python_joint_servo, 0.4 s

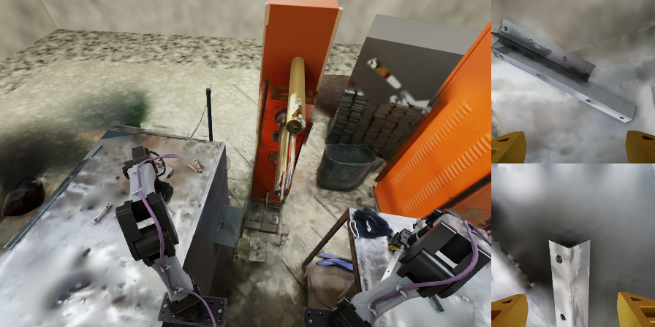R joints -49 111 77 -57 -1 -10, 232 -491 37, 0 1 -100, -62 -78 -1, 53. L joints 30 107 87 -56 0 41, 351 434 108, 22 12 -97, -17 -97 -16, 56. Camera -94 67 852, 65 4 -76, 9 -100 2
right.servo_j([-0.855, 1.931, 1.351, -0.993, -0.011, -0.175])
right.gripper.move(0.053)
left.servo_j([0.525, 1.861, 1.516, -0.970, 0.009, 0.716])
left.gripper.move(0.056)

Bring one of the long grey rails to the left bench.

right.servo_j([-0.856, 1.973, 1.339, -0.980, -0.009, -0.176])
right.gripper.move(0.013)
